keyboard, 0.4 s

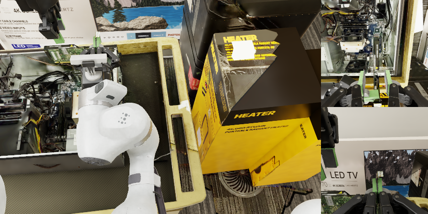R -178 647 513, -9 0 100, 100 1 9, 3. L -272 606 511, 0 100 -2, -8 2 100, 39. Camera 957, 0 90 43, 100 0 0

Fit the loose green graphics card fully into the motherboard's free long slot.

R> f1 x3 L> d1 f24 w1
